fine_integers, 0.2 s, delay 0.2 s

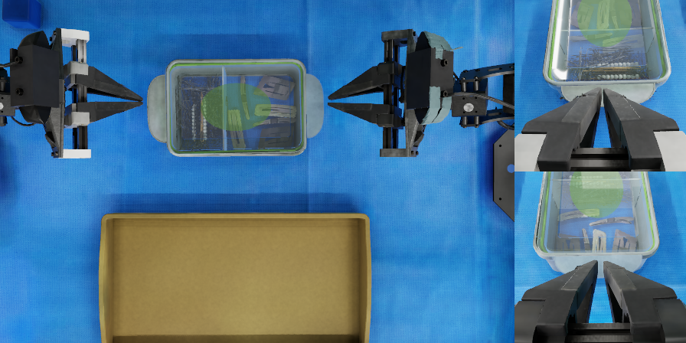R 96 -120 109, 2 86 -51, 100 -1 3, 0. L 94 149 108, 1 -85 -52, -100 -1 -1, 0. Camera 3 0 699, 0 -2 -100, 0 -100 2
9606,-12032,10931,-15949,-16096,-9311,0,9423,14872,10827,16095,-16011,9107,0

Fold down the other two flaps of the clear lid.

9219,-12053,10200,-16000,-16103,-9064,0,9273,15060,10280,16185,-16092,8900,0
